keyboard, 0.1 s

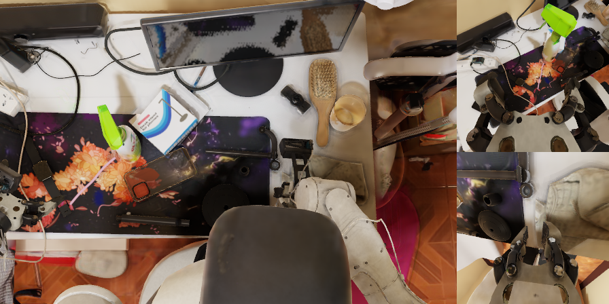R 136 1431 147, -22 96 17, 97 23 -1, 28. L -390 1237 150, 40 58 71, 88 -1 -48, 120. Camera 1473, 0 99 17, 100 0 0

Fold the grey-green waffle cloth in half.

R> f3 w2 x1
